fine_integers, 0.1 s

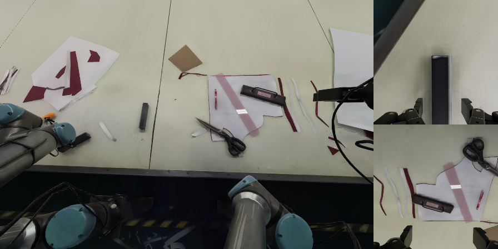R 368 -414 420, 48 -3 -87, 1 100 -2, 88. L 328 587 34, 1 0 -100, 83 56 0, 60. Camera 114 -17 782, 40 2 -92, 3 -100 0
36819,-41368,42013,17,26357,-349,8759,32750,58741,3404,14668,27695,-21,6022

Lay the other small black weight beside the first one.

36820,-41368,42014,16,26357,-349,8760,32769,58559,1691,14676,27720,-58,6038
